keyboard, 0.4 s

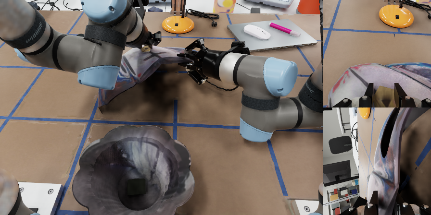R 60 394 572, -62 34 71, 13 93 -34, 22. L -54 374 620, 18 70 69, 98 -13 -12, 30. Camera 481, -1 73 68, 100 1 0

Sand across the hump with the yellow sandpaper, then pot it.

R> d1 f2 s1 x21 L> d4 f1 w3 k2 j2 x30
